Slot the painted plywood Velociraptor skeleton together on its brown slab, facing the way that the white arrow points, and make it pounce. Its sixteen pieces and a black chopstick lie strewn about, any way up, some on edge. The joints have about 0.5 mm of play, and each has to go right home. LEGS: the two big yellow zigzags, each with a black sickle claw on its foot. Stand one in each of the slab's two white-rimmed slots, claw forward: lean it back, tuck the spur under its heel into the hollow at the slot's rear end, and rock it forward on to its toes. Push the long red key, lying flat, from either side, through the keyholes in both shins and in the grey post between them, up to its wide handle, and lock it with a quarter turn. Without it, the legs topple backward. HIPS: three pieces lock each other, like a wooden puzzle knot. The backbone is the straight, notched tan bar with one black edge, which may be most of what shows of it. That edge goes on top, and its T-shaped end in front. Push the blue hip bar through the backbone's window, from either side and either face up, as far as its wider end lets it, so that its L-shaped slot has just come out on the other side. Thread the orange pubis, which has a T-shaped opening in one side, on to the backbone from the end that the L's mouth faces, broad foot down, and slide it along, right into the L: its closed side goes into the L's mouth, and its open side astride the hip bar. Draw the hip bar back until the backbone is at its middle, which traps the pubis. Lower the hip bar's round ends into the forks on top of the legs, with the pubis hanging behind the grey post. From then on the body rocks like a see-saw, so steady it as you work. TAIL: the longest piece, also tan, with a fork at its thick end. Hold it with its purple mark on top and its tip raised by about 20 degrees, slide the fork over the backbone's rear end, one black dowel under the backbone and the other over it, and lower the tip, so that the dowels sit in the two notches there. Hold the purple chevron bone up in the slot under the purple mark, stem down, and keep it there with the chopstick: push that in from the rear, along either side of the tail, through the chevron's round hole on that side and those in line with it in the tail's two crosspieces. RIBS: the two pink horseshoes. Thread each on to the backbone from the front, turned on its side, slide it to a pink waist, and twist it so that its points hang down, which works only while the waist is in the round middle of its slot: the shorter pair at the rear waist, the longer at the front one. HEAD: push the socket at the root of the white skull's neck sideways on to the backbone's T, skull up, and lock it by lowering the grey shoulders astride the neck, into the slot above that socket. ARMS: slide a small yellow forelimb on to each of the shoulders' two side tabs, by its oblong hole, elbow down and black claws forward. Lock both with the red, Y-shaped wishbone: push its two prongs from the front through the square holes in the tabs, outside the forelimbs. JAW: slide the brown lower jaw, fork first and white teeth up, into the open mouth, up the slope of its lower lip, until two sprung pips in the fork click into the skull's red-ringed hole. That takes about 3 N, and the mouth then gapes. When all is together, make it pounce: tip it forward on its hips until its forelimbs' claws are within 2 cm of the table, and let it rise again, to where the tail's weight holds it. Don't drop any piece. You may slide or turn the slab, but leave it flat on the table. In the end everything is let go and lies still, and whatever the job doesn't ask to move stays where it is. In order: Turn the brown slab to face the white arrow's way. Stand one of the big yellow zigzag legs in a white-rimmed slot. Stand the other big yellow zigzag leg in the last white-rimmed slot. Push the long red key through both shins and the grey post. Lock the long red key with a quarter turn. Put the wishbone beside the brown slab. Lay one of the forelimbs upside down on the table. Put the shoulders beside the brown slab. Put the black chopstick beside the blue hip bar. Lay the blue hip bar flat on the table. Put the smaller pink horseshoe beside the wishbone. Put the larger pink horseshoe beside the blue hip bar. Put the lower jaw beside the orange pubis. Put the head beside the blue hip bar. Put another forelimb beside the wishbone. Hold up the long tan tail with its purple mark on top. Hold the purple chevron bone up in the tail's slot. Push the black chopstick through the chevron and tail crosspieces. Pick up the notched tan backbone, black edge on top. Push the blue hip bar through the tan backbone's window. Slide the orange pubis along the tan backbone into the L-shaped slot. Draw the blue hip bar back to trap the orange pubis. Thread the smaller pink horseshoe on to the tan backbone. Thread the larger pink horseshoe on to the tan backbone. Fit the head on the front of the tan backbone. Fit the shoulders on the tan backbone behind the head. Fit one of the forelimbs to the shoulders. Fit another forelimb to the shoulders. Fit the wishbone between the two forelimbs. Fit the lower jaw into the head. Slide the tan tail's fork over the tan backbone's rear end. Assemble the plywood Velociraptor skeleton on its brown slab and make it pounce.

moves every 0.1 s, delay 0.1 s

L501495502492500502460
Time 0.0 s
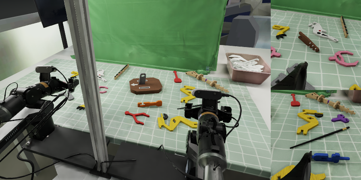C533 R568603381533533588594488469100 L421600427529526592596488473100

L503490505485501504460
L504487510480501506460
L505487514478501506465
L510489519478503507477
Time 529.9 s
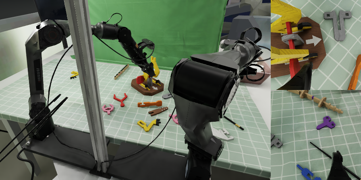C533 R589580400530566569592500461038 L514593440552582523542499409088

L472487511500497499500
L468488512500497499500
L461489515499496500500
L471490511
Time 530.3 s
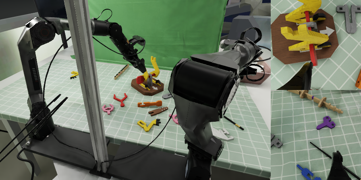C533 R589580400530566569592500461038 L504591445551582525545499411088

L472491512500497499500
L470493514500497499500
L464494518500496500500
L474494513
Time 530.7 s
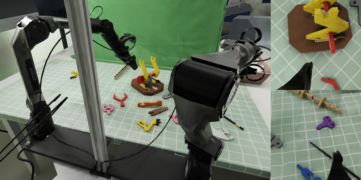C533 R589580400530566569592500461038 L494590451549583526549498413088

L475496515500497500500
L473498518500497500500
L467499523500496500500
L476497516
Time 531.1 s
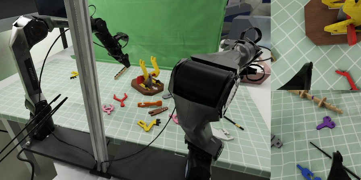C533 R589580400530566569592500461038 L485591458547584528553498415088

L478499517500497500500
L477501521500497500500
L472504526500496500500
L480502520
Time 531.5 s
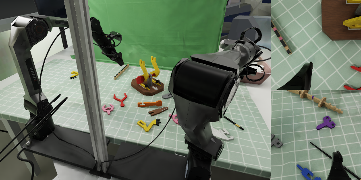C533 R589580400530566569592500461038 L476592465544585529557499418088

L481503521500498500500
L480504525500497500500
L475506529500497501500
L482504521
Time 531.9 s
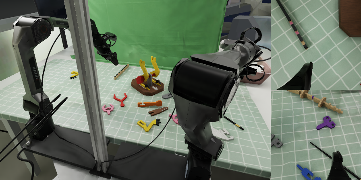C533 R589580400530566569592500461038 L468595473542586530560499420088

L482504521500498500500
L479505523500497500500
L474507528500497500500
L481504520
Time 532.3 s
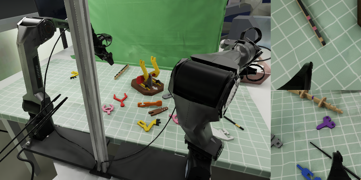C533 R589580400530566569592500461038 L461598481540586531563499422088

L480504519501498500500
L477505520500497500500
L471508524500497500500
L478505518
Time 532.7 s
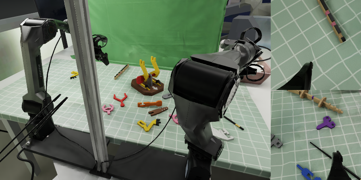C533 R589580400530566569592500461038 L452602488537587532565500424088

L478505516501498499500
L475505517501497499500
L470507521501497499500
L477504517
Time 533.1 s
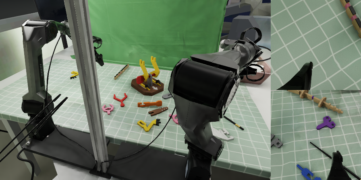C533 R589580400530566569592500461038 L443606494536587532568499427088

L476505515501498499500
L473506515501498499500
L468508517500497500500
L476504513
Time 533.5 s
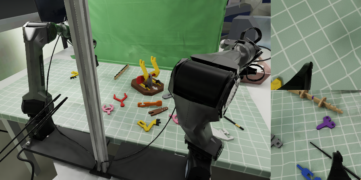C533 R589580400530566569592500461038 L434610499535588533570499429088

L475504512501498499500
L472505512501498499500
L465508514501497499500
L474505510
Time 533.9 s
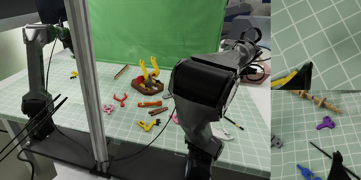C533 R589580400530566569592500461038 L424614503533588534573499431088

L474505508501498499500
L472506509501498499500
L468507510501497499500
L474505508
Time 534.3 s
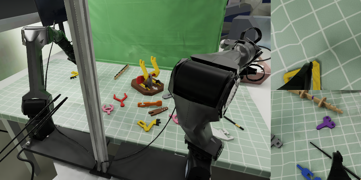C533 R589580400530566569592500461038 L414618506532588535575499434088

L478503505
L482501504502499499500
L483500504
L485500504
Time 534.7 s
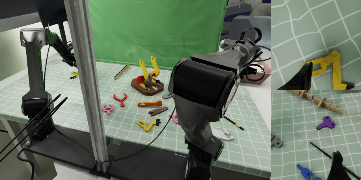C533 R589580400530566569592500461038 L405621508531588536577499436088

L488499504501499499500
L491498503
L493497503
L494497503
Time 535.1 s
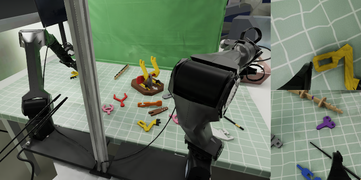C533 R589580400530566569592500461038 L401622509531588537578499437088

L494497503501499499500
L493498502
L496497502
L498495502
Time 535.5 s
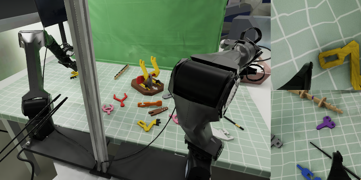C533 R589580400530566569592500461038 L398624509531588537578499438088

L501494502
L502494502
L502494502
L502494502
L501495501
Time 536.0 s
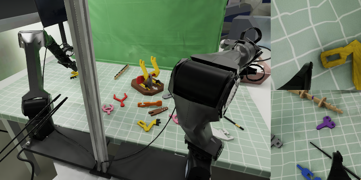C533 R589580400530566569592500461038 L398623510531588537578499438088

L501496500
L500497500
L500497500
L500497500
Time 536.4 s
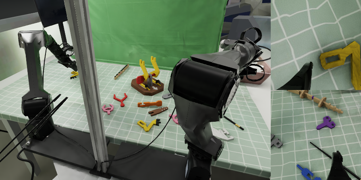C533 R589580400530566569592500461038 L398623510531587537578499438088

L500497500
L500498500
hold
hold
hold
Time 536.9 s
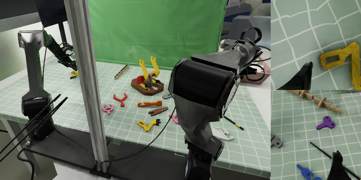C533 R589580400530566569592500461038 L398622510531587538578499438088

hold
L503509503
L506516506
L506517506
L506521507
L506520507
L506519507
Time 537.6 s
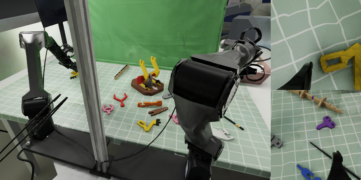C533 R589580400530566569592500461038 L399626511532587537578498438088

L506517507
L505513506
L504512505
L504512505
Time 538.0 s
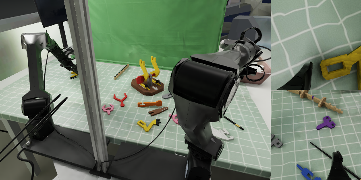C533 R589580400530566569592500461038 L400630512532587537578498438088

L504513505
L504514505
L503511504
L503508503
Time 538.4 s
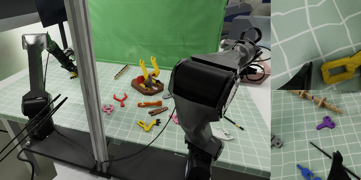C533 R589580400530566569592500461038 L400632512532587537578498438088

L503506503
L503505503
L502505503
L502506502
L502505502
L502503501
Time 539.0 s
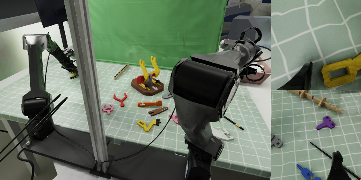C533 R589580400530566569592500461038 L401633513532587538578498438088

hold
hold
hold
hold
L500501500500500500460
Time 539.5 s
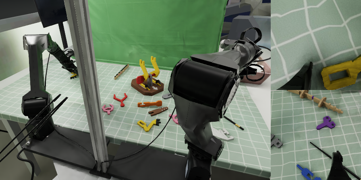C533 R589580400530566569592500461038 L401634513531587538578499438088

L500501500500500500460
L499501500500500500460
L499501499500501500460
L499501499500501500460
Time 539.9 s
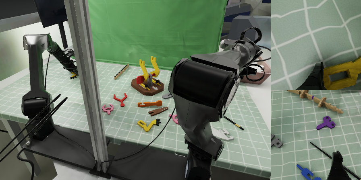C533 R589580400530566569592500461038 L401634513532587538578499438064

L499501499500500500460
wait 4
L500487500
L500474500
L514475494495497500490
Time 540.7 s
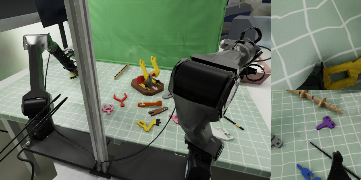C533 R589580400530566569592500461038 L401633513532587538578499437064

L527477488492493500490
L526483489492494500490
L531490485491493501490
L532495480489491502490
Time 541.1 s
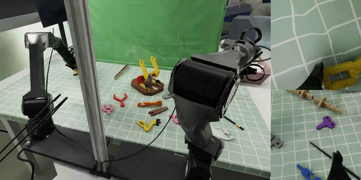C533 R589580400530566569592500461038 L408629511530589533582494443064

L528495481490490502490
L531494479490488503490
L532493477490487504490
L525493480492488504490
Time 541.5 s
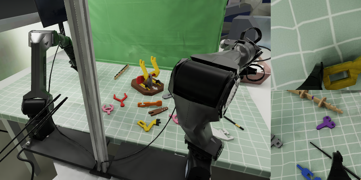C533 R589580400530566569592500461038 L418629505524594526587490453064

L526492479493487506490
L527492476493485507490
L519492482495488506490
L520492481497487507490
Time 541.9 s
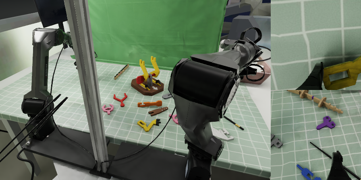C533 R589580400530566569592500461038 L428629498516597520594492466064

L521491478498485508490
L523491475499481509490
L525491475501481509490
L524492476504481509490
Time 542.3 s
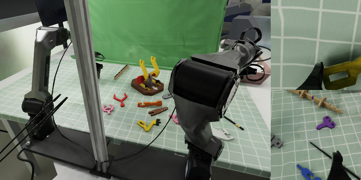C533 R589580400530566569592500461038 L436629490505598518598499482064

L522493477506481508490
L522493479509481507490
L523493482512482506490
L524493484514484503490
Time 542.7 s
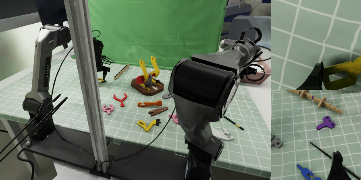C533 R589580400530566569592500461038 L445629481491597521600509502064

L525492484516485502490
L526490484517486499490
L526489485517487498490
L518489492513491497490
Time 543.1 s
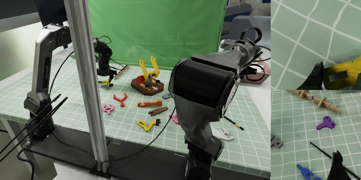C533 R589580400530566569592500461038 L453629474484593533598510519064

L516490494512493496490
L515490494511495496490
L515490493511495496490
L515490494510496496490
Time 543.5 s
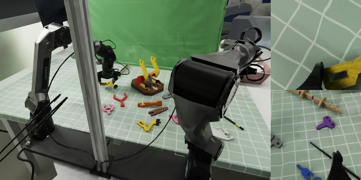C533 R589580400530566569592500461038 L459629470484590541596505527064

L509490498507497497490
L504494501505498498490
L501497503504499499490
L501500503504500500490
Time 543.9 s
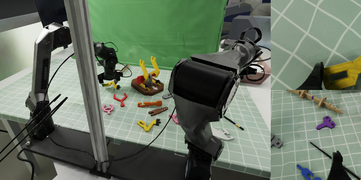C533 R589580400530566569592500461038 L461628468485588545595501531064

L502502503503500500490
L502504503
L501505503
L500503502
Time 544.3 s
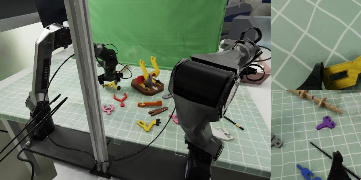C533 R589580400530566569592500461038 L462630468485587546595500531064

L500500502
L500498503
L500497503
L500497503
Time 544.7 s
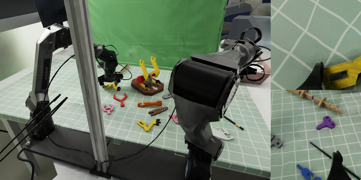C533 R589580400530566569592500461038 L462631468485587546595500531064

L500497502
L501498502
L501498501
hold
